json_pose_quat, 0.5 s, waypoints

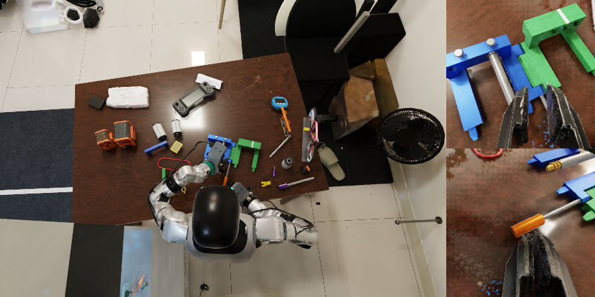R 179 -30 24, 64 65 -41, 71 -70 1, 0. L 286 -5 75, 54 -57 -62, -68 -73 7, 20. Camera 1 -12 1078, 31 2 -95, 1 -100 -1
{"right": {"position": [0.179, -0.030, 0.024], "rotation": [0.208, -0.774, -0.326, -0.502], "gripper": 0.000}, "left": {"position": [0.286, -0.005, 0.075], "rotation": [0.189, 0.843, -0.318, 0.390], "gripper": 0.020}}

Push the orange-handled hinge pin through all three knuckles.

{"right": {"position": [0.161, -0.012, 0.020], "rotation": [0.207, -0.781, -0.330, -0.489]}, "left": {"position": [0.292, 0.004, 0.081], "rotation": [0.191, 0.821, -0.377, 0.383]}}
